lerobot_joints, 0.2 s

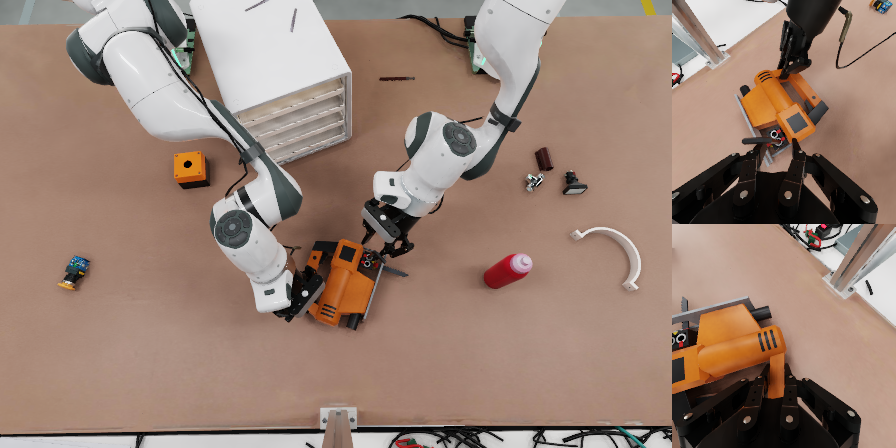R joints 26 64 8 -60 1 145 -25, 724 -60 47, 23 30 -93, 79 -61 -1, 25. L joints -31 35 -7 -110 -23 172 39, 602 98 98, 30 -38 -87, -78 -62 0, 45. Camera 868 15 1010, -34 -1 -94, 1 100 -1
{"right_j1.pos": 25.7, "right_j2.pos": 64.4, "right_j3.pos": 8.3, "right_j4.pos": -59.9, "right_j5.pos": 1.2, "right_j6.pos": 144.6, "right_j7.pos": -25.1, "right_grip.pos": 28, "left_j1.pos": -30.5, "left_j2.pos": 34.8, "left_j3.pos": -7.2, "left_j4.pos": -109.7, "left_j5.pos": -23.5, "left_j6.pos": 171.7, "left_j7.pos": 39.3, "left_grip.pos": 50}

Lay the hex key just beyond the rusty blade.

{"right_j1.pos": 25.7, "right_j2.pos": 64.4, "right_j3.pos": 8.3, "right_j4.pos": -59.9, "right_j5.pos": 1.2, "right_j6.pos": 144.6, "right_j7.pos": -25.1, "right_grip.pos": 0, "left_j1.pos": -29.2, "left_j2.pos": 36.7, "left_j3.pos": -8.5, "left_j4.pos": -107.8, "left_j5.pos": -23.2, "left_j6.pos": 172.5, "left_j7.pos": 39.7, "left_grip.pos": 50}
